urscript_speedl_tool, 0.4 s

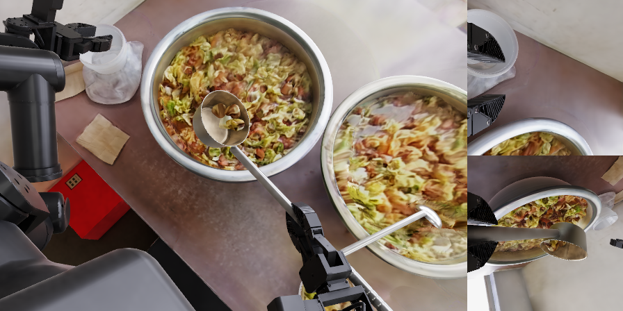R 128 684 80, -27 39 88, 29 -84 46, 20. L -340 720 527, 31 72 62, 87 5 -49, 42. Camera 962, 0 96 28, 100 0 0

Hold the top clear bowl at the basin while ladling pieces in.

speedl(in_tool([0.061, 0.093, -0.055, 0.24, 0.40, -0.02]), a=5) # right
rq_move(255) # right
speedl(in_tool([-0.111, -0.218, 0.074, 0.27, 0.11, -0.73]), a=5) # left
rq_move(150) # left
